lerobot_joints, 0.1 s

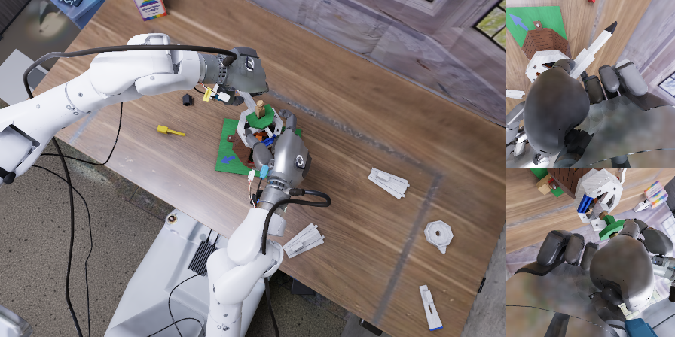R joints -60 0 -22 -136 -66 -42 37, 553 -38 275, 40 65 -65, -85 52 0, 74, tips -47 -125 239, -45 -214 240, -13 -152 139, 9 -147 136, 26 -157 126. L joints 5 36 46 -102 42 -8 -58, 608 42 247, 11 12 -99, 87 -49 4, 13, tips -32 147 234, -33 169 234, -12 143 142, 9 141 144, 23 151 131. Camera 318 -134 956, 20 11 -97, 48 -88 0
{"right_j1.pos": -60.1, "right_j2.pos": -0.1, "right_j3.pos": -22.5, "right_j4.pos": -136.0, "right_j5.pos": -66.2, "right_j6.pos": -42.3, "right_j7.pos": 37.5, "right_grip.pos": 79, "right_thumb_x.pos": -46.7, "right_thumb_y.pos": -125.4, "right_thumb_z.pos": 238.7, "right_index_x.pos": -45.4, "right_index_y.pos": -214.0, "right_index_z.pos": 240.1, "right_middle_x.pos": -13.5, "right_middle_y.pos": -151.8, "right_middle_z.pos": 139.1, "right_ring_x.pos": 8.7, "right_ring_y.pos": -147.2, "right_ring_z.pos": 136.1, "right_little_x.pos": 26.3, "right_little_y.pos": -157.0, "right_little_z.pos": 125.7, "left_j1.pos": 4.7, "left_j2.pos": 35.8, "left_j3.pos": 46.4, "left_j4.pos": -102.1, "left_j5.pos": 41.9, "left_j6.pos": -7.9, "left_j7.pos": -57.7, "left_grip.pos": 14, "left_thumb_x.pos": -32.5, "left_thumb_y.pos": 147.5, "left_thumb_z.pos": 234.2, "left_index_x.pos": -32.8, "left_index_y.pos": 168.8, "left_index_z.pos": 234.4, "left_middle_x.pos": -11.8, "left_middle_y.pos": 143.5, "left_middle_z.pos": 142.3, "left_ring_x.pos": 9.2, "left_ring_y.pos": 141.4, "left_ring_z.pos": 143.8, "left_little_x.pos": 23.3, "left_little_y.pos": 151.0, "left_little_z.pos": 131.4}

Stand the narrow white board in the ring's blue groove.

{"right_j1.pos": -61.3, "right_j2.pos": -2.5, "right_j3.pos": -19.1, "right_j4.pos": -140.3, "right_j5.pos": -66.2, "right_j6.pos": -42.6, "right_j7.pos": 41.5, "right_grip.pos": 81, "right_thumb_x.pos": -46.6, "right_thumb_y.pos": -125.7, "right_thumb_z.pos": 238.7, "right_index_x.pos": -45.3, "right_index_y.pos": -213.7, "right_index_z.pos": 240.1, "right_middle_x.pos": -13.5, "right_middle_y.pos": -151.8, "right_middle_z.pos": 139.1, "right_ring_x.pos": 8.7, "right_ring_y.pos": -147.2, "right_ring_z.pos": 136.1, "right_little_x.pos": 26.3, "right_little_y.pos": -157.0, "right_little_z.pos": 125.7, "left_j1.pos": 4.7, "left_j2.pos": 35.8, "left_j3.pos": 46.4, "left_j4.pos": -102.1, "left_j5.pos": 41.9, "left_j6.pos": -7.9, "left_j7.pos": -57.7, "left_grip.pos": 0, "left_thumb_x.pos": -32.5, "left_thumb_y.pos": 147.4, "left_thumb_z.pos": 234.2, "left_index_x.pos": -32.7, "left_index_y.pos": 168.7, "left_index_z.pos": 234.3, "left_middle_x.pos": -11.9, "left_middle_y.pos": 143.5, "left_middle_z.pos": 142.3, "left_ring_x.pos": 9.2, "left_ring_y.pos": 141.4, "left_ring_z.pos": 143.8, "left_little_x.pos": 23.3, "left_little_y.pos": 151.0, "left_little_z.pos": 131.4}
